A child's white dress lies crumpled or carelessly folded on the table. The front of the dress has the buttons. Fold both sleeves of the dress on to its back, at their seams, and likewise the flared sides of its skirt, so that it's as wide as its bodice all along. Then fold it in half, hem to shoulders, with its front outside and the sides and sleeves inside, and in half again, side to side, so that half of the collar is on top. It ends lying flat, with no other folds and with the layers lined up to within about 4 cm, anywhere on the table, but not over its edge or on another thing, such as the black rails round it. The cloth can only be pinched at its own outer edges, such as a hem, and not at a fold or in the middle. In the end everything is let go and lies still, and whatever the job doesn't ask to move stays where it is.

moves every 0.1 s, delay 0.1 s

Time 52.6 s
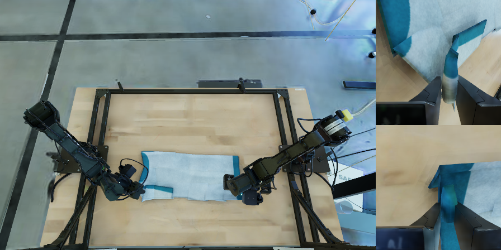C566 R559752290490599489401491509011 L456750288567573484566432468012

hold
hold
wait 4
R500496503498501501490 L499495503503501499490
R500491506497502502490 L500490506505501499490
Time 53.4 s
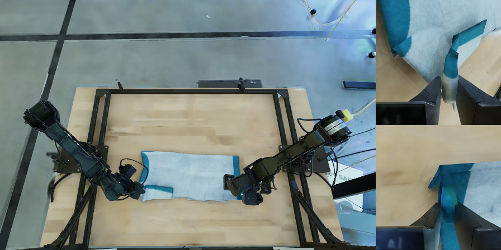C566 R559752290490599489401491510011 L456750288567573484566432468012

R500489507496502503490 L500487507506500499490
R500490507496502503490 L500487507507500499490
R500490507496502503490 L500486507506500499490
R500490507496502503490 L501487507506500500490
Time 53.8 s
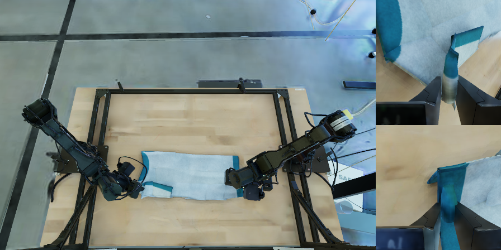C566 R559748293486598484402488513011 L455746290568573490565434462012

R500491507497502503490 L501487507506500500490
R501491507497502503490 L500487508506500499490
R500490508497502503490 L500487508506500499490
R500490508497502503490 L500487509506500499490
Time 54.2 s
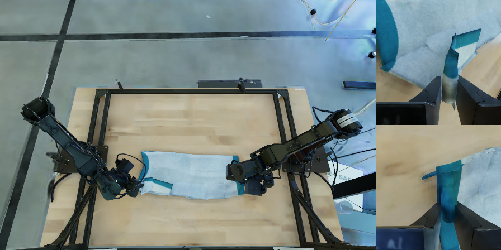C566 R559744296482596480403485517011 L456741293568573496565438457012

R500490508497502503490 L501486509505500499490
R501491508496502503490 L501486508505500499490
R500493506497502502490 L500490506504500500490
R501493506498502502490 L500491506505501500490
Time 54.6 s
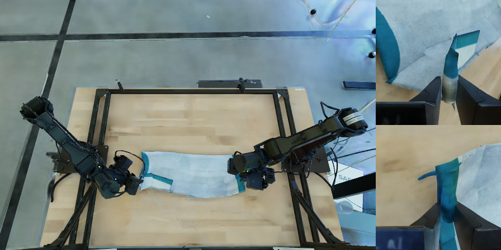C566 R559740299477594476404482520012 L456736297568573501565441452012

R501492507498502502490 L501488508505501499490
R500490509497503503490 L500487509506500499490
R500490509497502503490 L500487509505500499490
R501491509497502502490 L500487509505500500490
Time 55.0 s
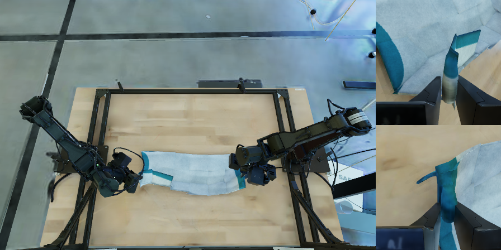C566 R559737302473593474405480525012 L456731300569573506564444447012

R500491509498502502490 L500487509505500500490
R501491509498503503490 L500487509505500499490
R500490509498503503490 L500488509505500499490
R500490508497502502490 L500488509506500500490
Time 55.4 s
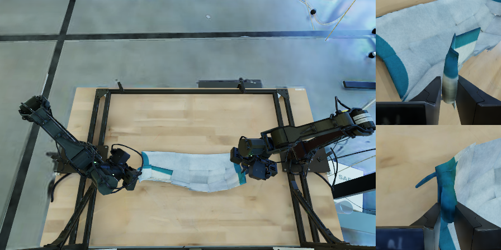C566 R559733305469591472407477529012 L455726303569572511564448443012

R500490508497502502490 L501487510506500500490
R500490509498502503490 L501487510505501499490
R500491509498502503490 L500487509505501499490
R500490509498502503490 L500487509505500499490
